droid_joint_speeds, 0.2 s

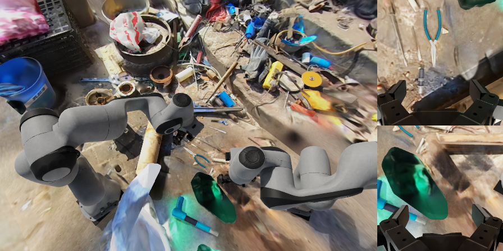R joints 18 -42 10 -154 6 111 39, -11 -151 306, 2 -1 -100, 5 -100 1, 85. L joints -5 -7 -12 -138 -3 131 26, 230 56 223, -1 -1 -100, -77 64 0, 85. Camera -229 26 1253, 45 1 -89, 0 -100 -1

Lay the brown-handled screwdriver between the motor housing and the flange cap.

[0.21, 0.00, 0.11, 0.02, 0.10, -0.03, -0.09, 0.00, -0.04, 0.45, -0.09, 0.34, 0.12, 0.07, -0.32, 0.04]
